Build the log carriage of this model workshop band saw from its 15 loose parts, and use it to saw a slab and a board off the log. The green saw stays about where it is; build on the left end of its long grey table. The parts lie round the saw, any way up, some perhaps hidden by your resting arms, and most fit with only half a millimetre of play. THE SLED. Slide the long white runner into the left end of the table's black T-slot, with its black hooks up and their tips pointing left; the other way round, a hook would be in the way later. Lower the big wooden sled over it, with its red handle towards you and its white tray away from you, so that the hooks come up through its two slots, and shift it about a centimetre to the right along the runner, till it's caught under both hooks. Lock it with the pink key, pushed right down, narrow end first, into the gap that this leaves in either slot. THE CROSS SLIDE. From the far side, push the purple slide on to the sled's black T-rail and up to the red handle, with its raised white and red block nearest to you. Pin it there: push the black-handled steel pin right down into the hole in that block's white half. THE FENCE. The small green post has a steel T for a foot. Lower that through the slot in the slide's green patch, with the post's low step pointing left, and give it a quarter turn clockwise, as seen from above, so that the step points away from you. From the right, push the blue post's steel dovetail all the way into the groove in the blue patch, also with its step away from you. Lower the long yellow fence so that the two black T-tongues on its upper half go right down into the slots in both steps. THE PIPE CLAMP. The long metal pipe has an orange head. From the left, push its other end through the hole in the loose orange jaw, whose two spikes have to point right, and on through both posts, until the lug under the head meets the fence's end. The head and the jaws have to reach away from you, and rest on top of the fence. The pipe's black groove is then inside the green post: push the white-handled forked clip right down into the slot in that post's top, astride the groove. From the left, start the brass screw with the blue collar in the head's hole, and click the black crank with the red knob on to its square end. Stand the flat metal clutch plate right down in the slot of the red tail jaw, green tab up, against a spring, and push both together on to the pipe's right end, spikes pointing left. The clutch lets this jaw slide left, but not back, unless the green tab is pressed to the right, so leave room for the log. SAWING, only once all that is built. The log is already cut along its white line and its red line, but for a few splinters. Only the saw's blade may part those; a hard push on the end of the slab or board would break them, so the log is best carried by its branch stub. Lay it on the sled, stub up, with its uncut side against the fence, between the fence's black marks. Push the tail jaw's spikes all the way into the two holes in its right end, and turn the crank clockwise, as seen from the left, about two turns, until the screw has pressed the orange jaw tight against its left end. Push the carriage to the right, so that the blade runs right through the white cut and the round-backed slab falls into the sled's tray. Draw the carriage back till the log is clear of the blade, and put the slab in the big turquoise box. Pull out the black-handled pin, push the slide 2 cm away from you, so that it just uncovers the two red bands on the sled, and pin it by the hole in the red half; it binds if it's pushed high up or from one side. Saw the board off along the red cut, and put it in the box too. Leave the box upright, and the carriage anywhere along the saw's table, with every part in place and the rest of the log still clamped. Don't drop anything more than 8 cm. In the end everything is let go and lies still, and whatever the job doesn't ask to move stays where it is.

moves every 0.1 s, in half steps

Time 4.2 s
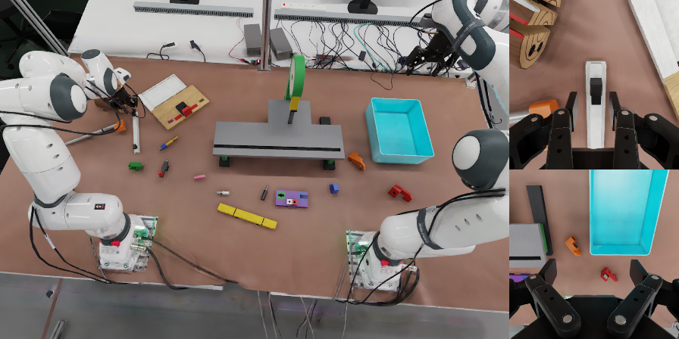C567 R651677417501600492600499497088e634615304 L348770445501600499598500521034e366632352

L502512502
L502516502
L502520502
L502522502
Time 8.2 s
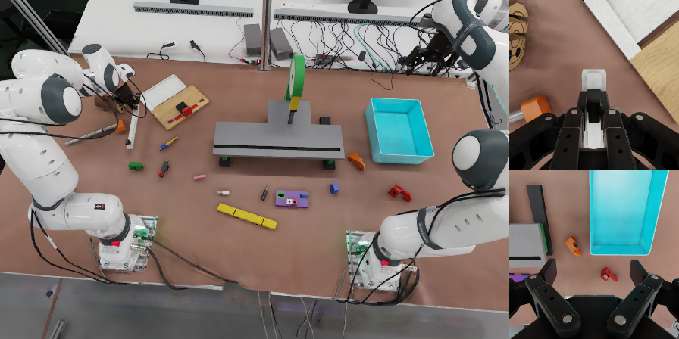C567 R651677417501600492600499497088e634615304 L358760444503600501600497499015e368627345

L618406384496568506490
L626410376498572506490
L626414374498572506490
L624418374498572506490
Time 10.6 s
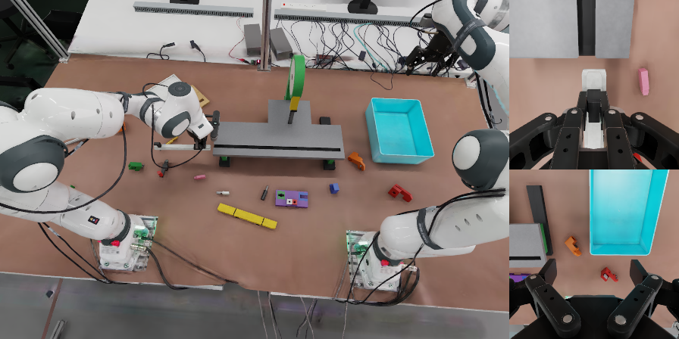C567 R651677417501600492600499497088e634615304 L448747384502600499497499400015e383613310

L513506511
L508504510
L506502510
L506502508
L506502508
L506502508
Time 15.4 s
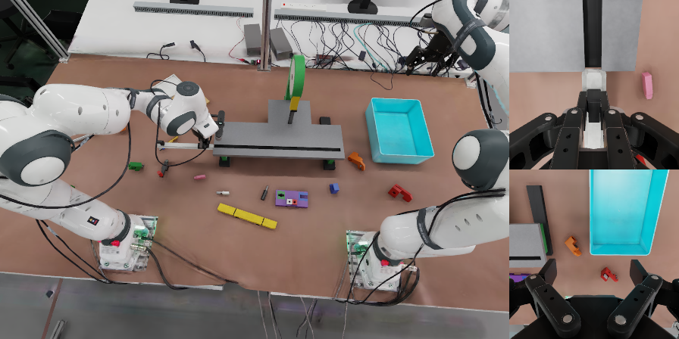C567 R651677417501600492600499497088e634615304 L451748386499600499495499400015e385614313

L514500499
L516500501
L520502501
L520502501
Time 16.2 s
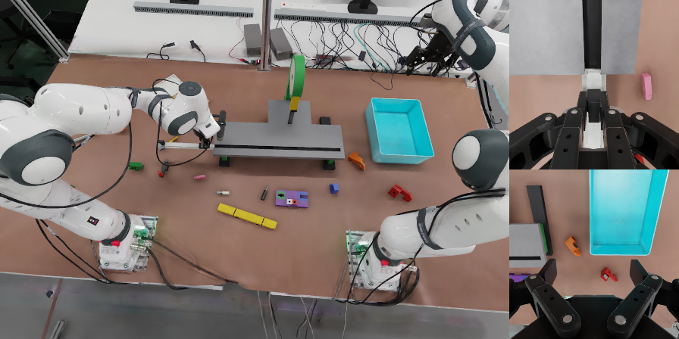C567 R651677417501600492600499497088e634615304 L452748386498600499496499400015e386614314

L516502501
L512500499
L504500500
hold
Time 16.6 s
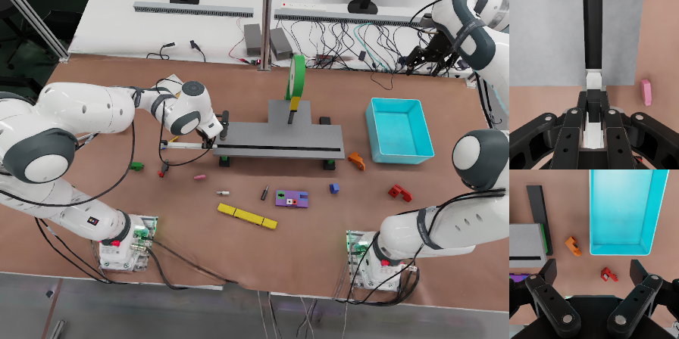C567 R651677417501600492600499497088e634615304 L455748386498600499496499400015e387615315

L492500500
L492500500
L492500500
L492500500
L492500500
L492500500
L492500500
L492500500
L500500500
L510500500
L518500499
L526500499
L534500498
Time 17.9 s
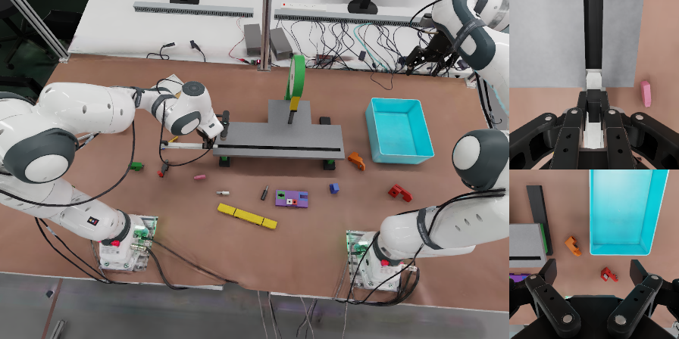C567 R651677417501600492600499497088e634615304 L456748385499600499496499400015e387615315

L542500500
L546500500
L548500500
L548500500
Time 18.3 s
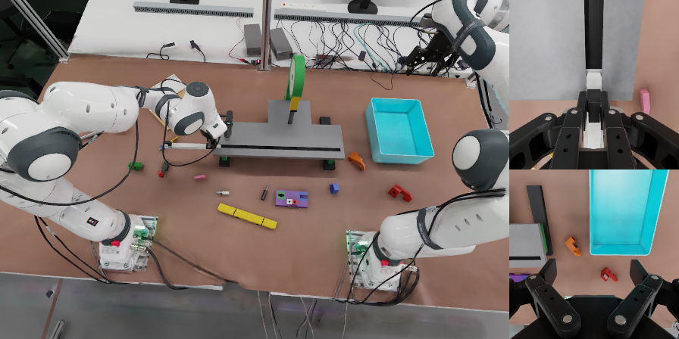C567 R651677417501600492600499497088e634615304 L460748385500600500497499400015e388615317

L546500500
L540500500
L534500498
L536500500
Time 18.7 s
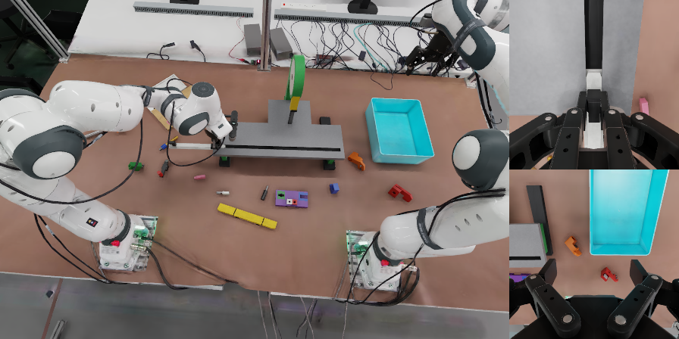C567 R651677417501600492600499497088e634615304 L465748385500600500497500400015e390616319

L542500500
L560500499
L578500498
L594500497
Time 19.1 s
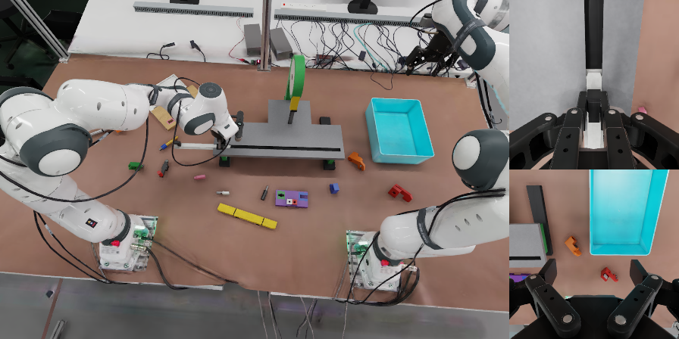C567 R651677417501600492600499497088e634615304 L471748385500600500496500400015e392618321

L606500497
L612500496
L612500498
L612500498
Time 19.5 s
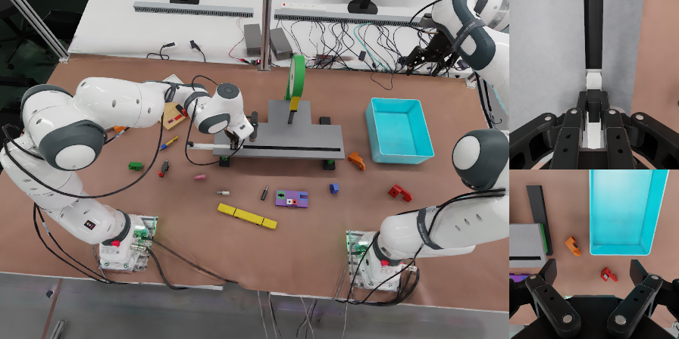C567 R651677417501600492600499497088e634615304 L485748385500600500496500400015e399622326

L612500498
L612500498
L612502498
L608502499
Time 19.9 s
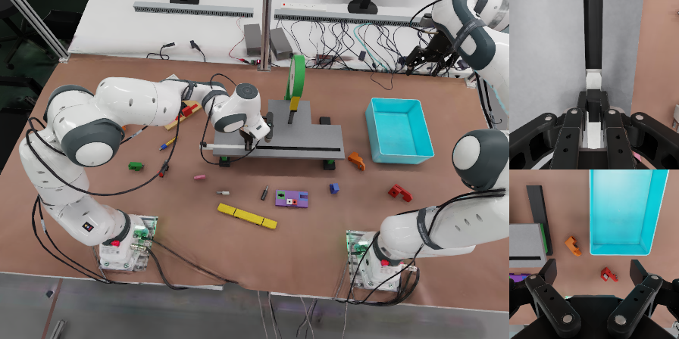C567 R651677417501600492600499497088e634615304 L500748384500600500496500400015e406628331

L606502499
L594502499
L584502500
L568502501
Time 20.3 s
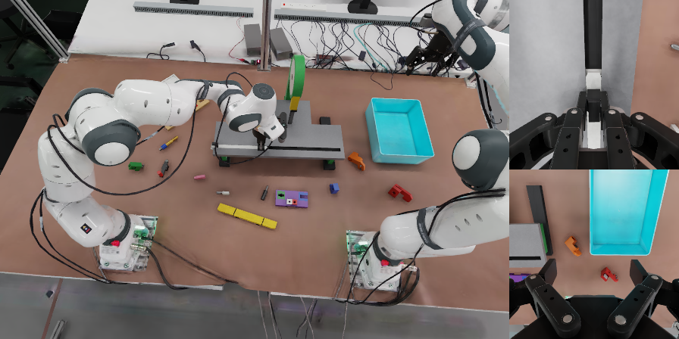C567 R651677417501600492600499497088e634615304 L512747384500600500496500400015e412634334

L556502499
L544504500
L534504500
L526504501
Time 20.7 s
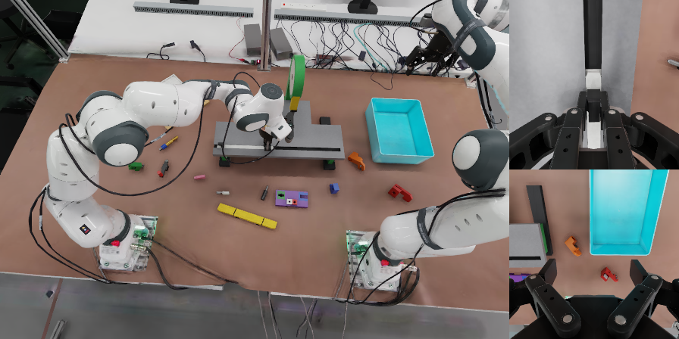C567 R651677417501600492600499497088e634615304 L518747383500600499496499400015e416637336

L520504501
L514504501
L510504501
L508504502
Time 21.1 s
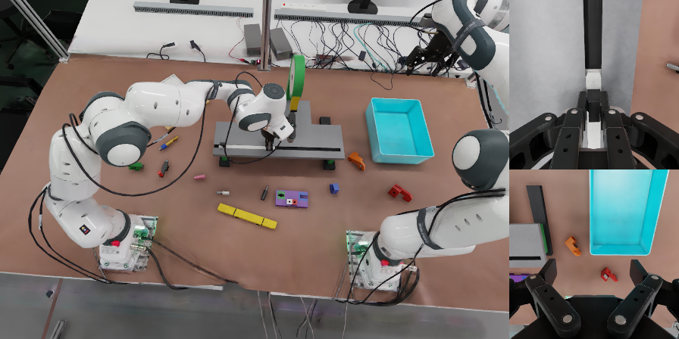C567 R651677417501600492600499497088e634615304 L520747383500600499496499400015e417638336

L506504502
L506504502
L502504502
L500504502
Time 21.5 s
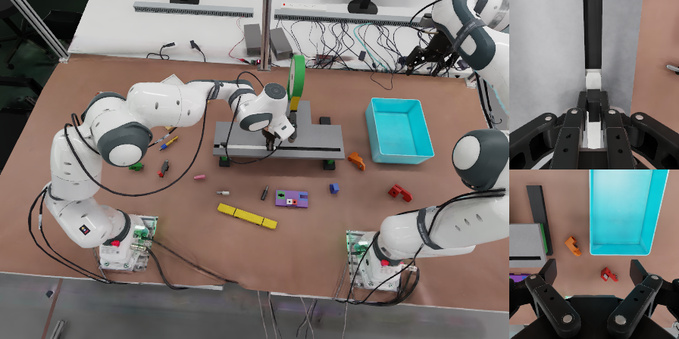C567 R651677417501600492600499497088e634615304 L520747383500600499496499400015e417639336

L500504502
L500504502
L500504502
L500504502
L500504502
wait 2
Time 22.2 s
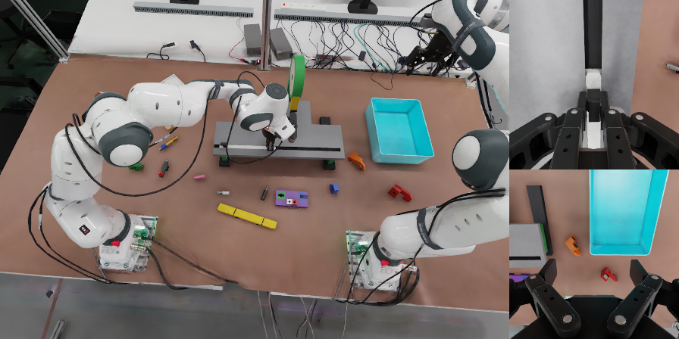C567 R651677417501600492600499497088e634615304 L520747383499600499496499400015e418639336

hold
hold
L500502500500500500514
L500502500500500500512
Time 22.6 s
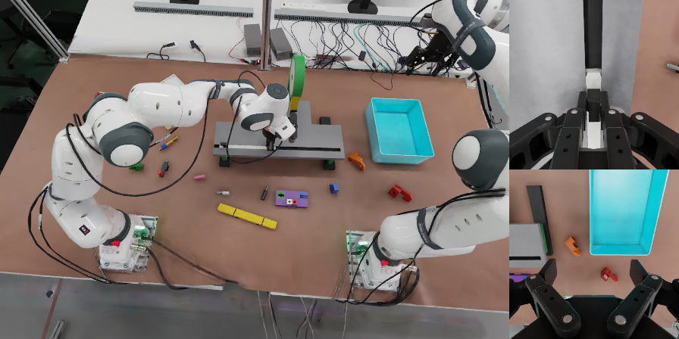C567 R651677417501600492600499497088e634615304 L520748383498600499496499400018e418639336

L500502500500500500512
hold
L502492498
L502484496
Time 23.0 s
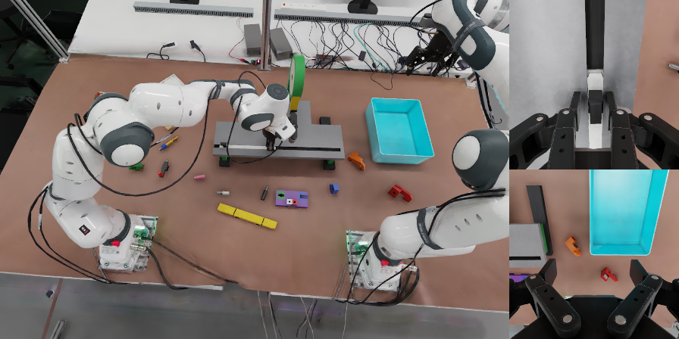C567 R651677417501600492600499497088e634615304 L520748384498600500496499400027e418640337

L500474496
L500466494
L498462494
L494460494
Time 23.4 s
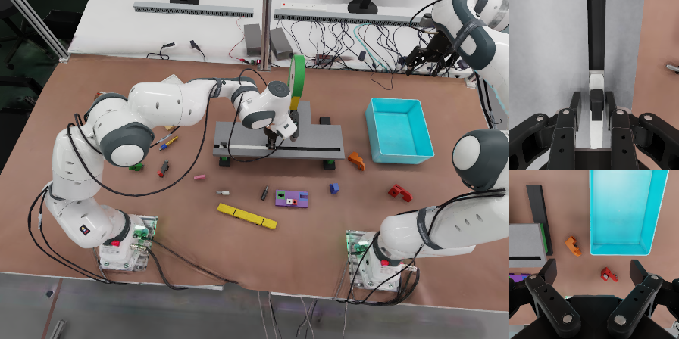C567 R651677417501600492600499497088e634615304 L521745384498600500496500400027e418640336

L492462492
L490464493
L488470491
L488476491
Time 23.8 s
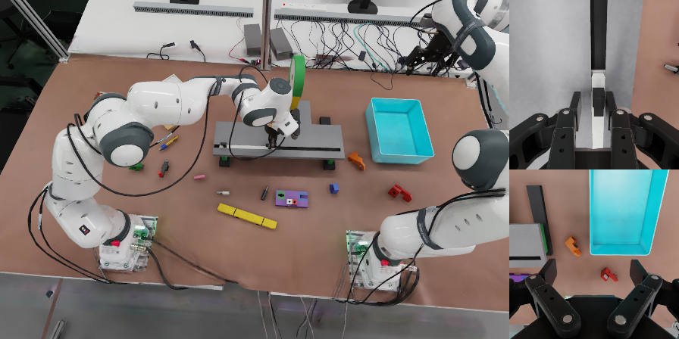C567 R651677417501600492600499497088e634615304 L522743385498600500496500400027e418640336

L485480489
L485482489
L485482489
L485482489
L485482489
L485484489
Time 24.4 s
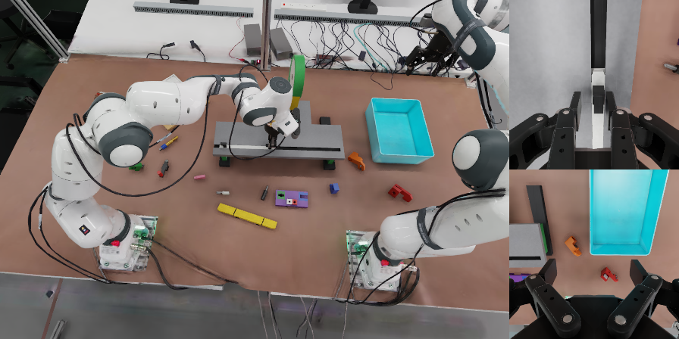C567 R651677417501600492600499497088e634615304 L522741385498600500496500400027e418639336

L487488489
L487496489
L490502491
L492506490
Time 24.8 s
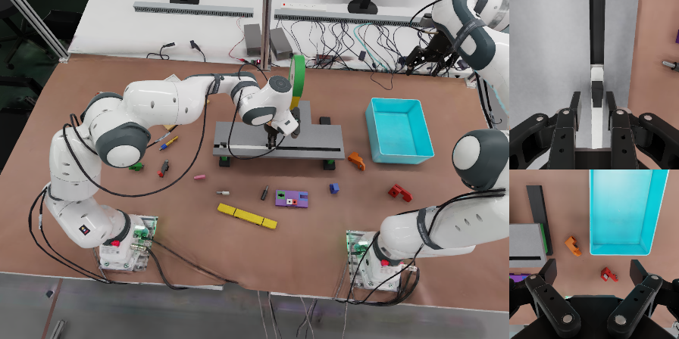C567 R651677417501600492600499497088e634615304 L521740384498600501496501400027e417638335

L492506492
L494504492
L494504492
L494502494
L496502494
L496500494
L496500494
L496500494
L496502494
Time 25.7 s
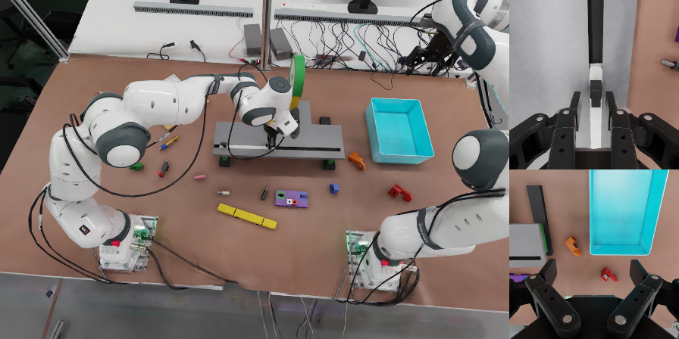C567 R651677417501600492600499497088e634615304 L521740384497600500496500400027e417638335

L496502494
L496502496
hold
hold
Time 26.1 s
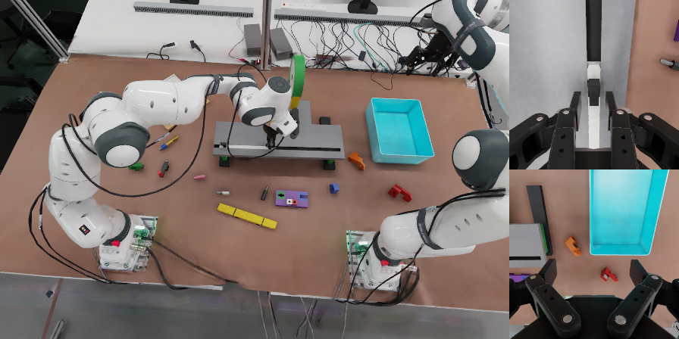C567 R651677417501600492600499497088e634615304 L520740383497600499496499400027e417638335

hold
hold
hold
hold
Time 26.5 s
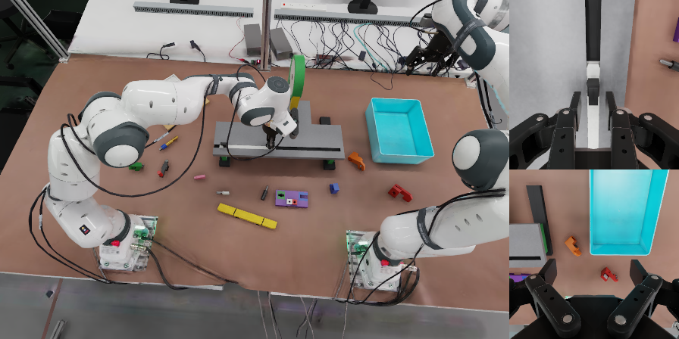C567 R651677417501600492600499497088e634615304 L520740383498600499497499400027e417637335

hold
hold
L502484502
L500470502
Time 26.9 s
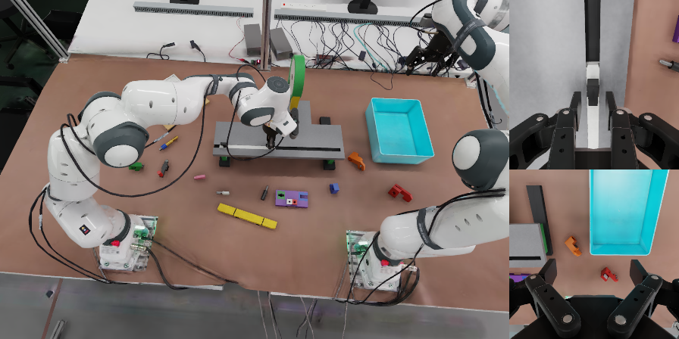C567 R651677417501600492600499497088e634615304 L520740383498600499496499400027e416637335

L492454506500498500510
L483442513500494500510
L461438524500490502510
L444440533500488502500
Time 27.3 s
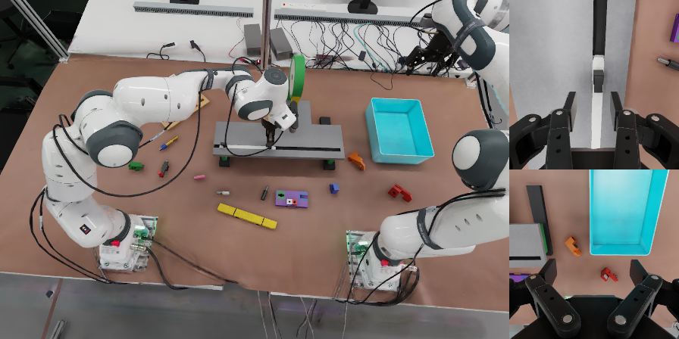C567 R651677417501600492600499497088e634615304 L518732386500600500499500400037e413634334

L414446546500484504500
L391452558498480504500
L367458569498476504500
L352464577500474504500
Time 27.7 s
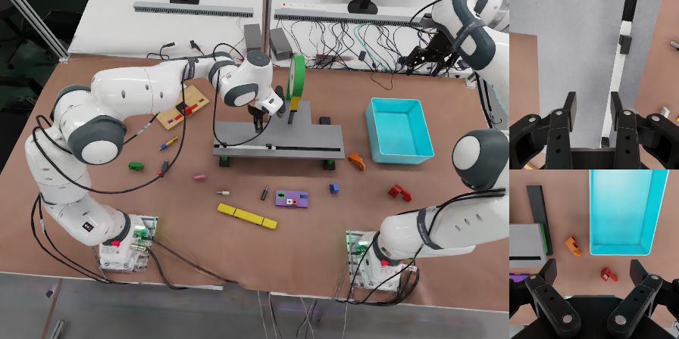C567 R651677417501600492600499497088e634615304 L504725395500600499510499401037e405628332

L344474582500472504500
L344480582500472502500
L348494582500472500500
L354504581502474500500
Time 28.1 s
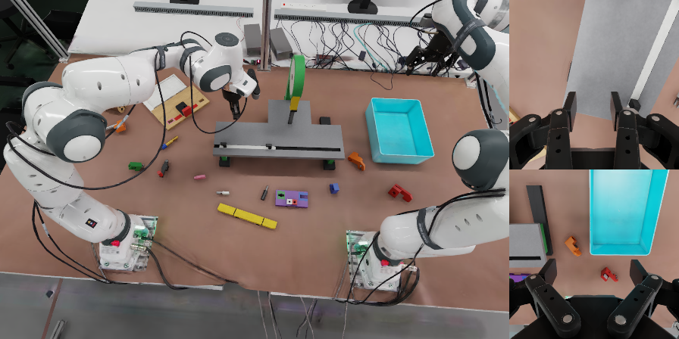C567 R651677417501600492600499497088e634615304 L480722409499600499525499403037e396623330

L358518581502474500500
L362526581502474500500
L366538581502472500500
L368546581502472500500
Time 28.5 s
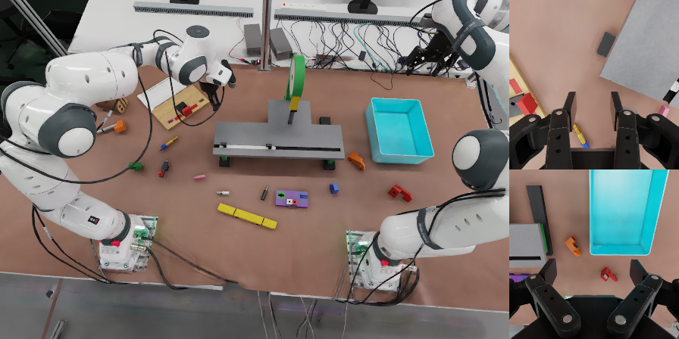C567 R651677417501600492600499497088e634615304 L458726422499600499539500408037e390621331

L372556578500474500500
L376562578500474498500
L384572580500474498500
L392582581500474500500
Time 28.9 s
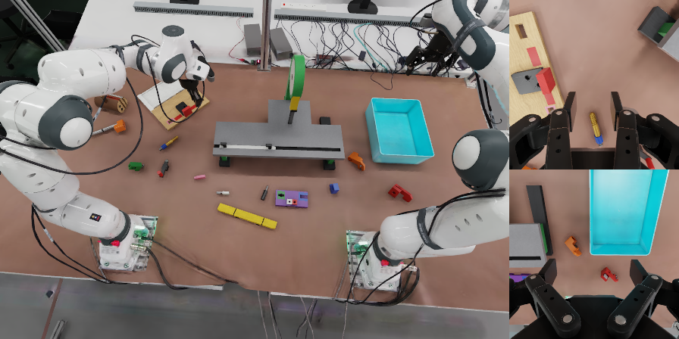C567 R651677417501600492600499497088e634615304 L436734433500600500552500415037e386621334

L406588579500476500500
L420592574500478500500
L435592567500482500500
L447590561498482500500
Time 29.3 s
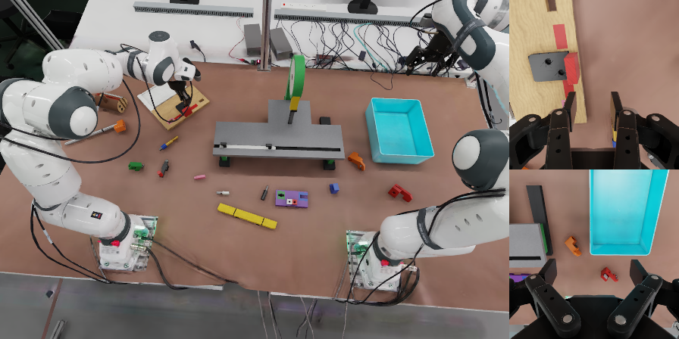C567 R651677417501600492600499497088e634615304 L421747441500600500562500421037e384625341

L465584552498484500500
L476580545500486500500
L494570540500490500500
L504562534500494500500
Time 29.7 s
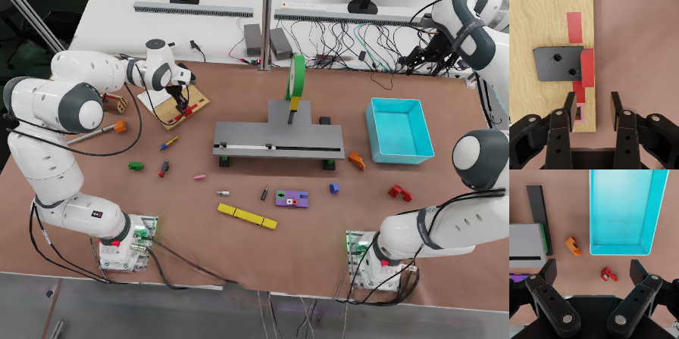C567 R651677417501600492600499497088e634615304 L415757444501600499566499425037e383629346

L509550530
L511538527
L511526527
L511518527
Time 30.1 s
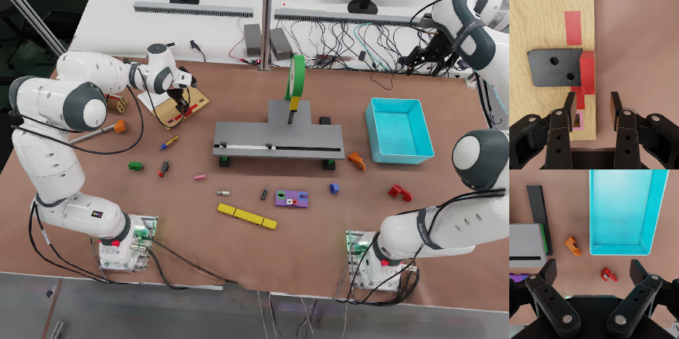C567 R651677417501600492600499497088e634615304 L415761444501600499566499425037e384631349

L511514527
L511512527
L509512526
L509508520
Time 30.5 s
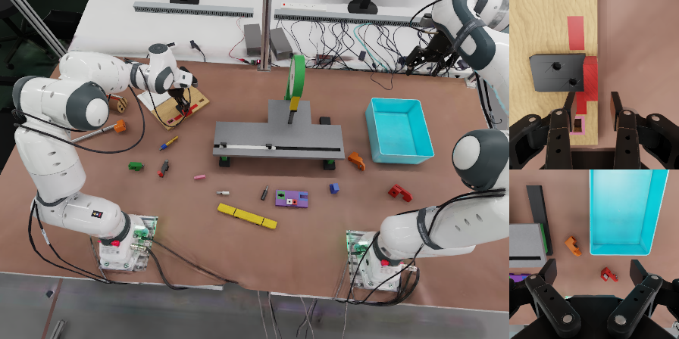C567 R651677417501600492600499497088e634615304 L416763446501600499566498425037e384632350

L507504516
L505498512
L504496510
L504496510
L504496508
L504496508
L504496508
L504496508
L504496508
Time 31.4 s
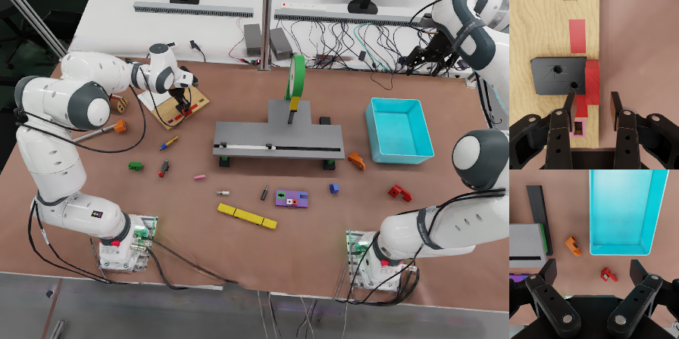C567 R651677417501600492600499497088e634615304 L416763447502600500567499425037e384633351

L504498508
L502500504
hold
hold
